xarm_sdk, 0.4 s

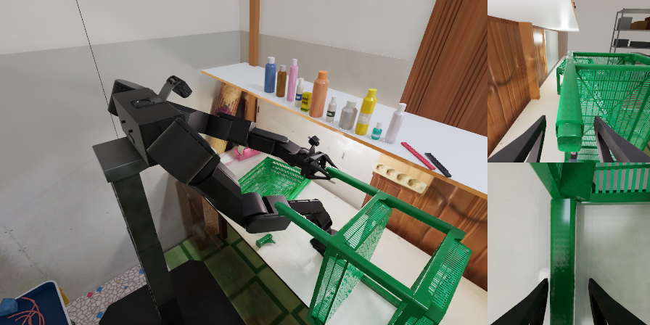R 475 -380 17, 13 -36 -92, -99 -11 -10, 42. L 473 -310 380, 11 -99 1, -99 -11 2, 51. Camera -181 -690 900, 49 66 -56, 80 -59 0
right.set_servo_cartesian([475.2, -379.6, 17.2, -173.7, -21.9, -86.1])
right.set_gripper_position(360)
left.set_servo_cartesian([473.3, -309.7, 379.6, 66.2, -89.1, 29.9])
left.set_gripper_position(431)

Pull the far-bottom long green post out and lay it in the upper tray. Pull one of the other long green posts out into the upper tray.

right.set_servo_cartesian([476.1, -384.2, 13.8, -173.7, -21.7, -86.8])
right.set_gripper_position(370)
left.set_servo_cartesian([471.9, -317.8, 384.5, -47.7, -89.6, 143.1])
left.set_gripper_position(440)
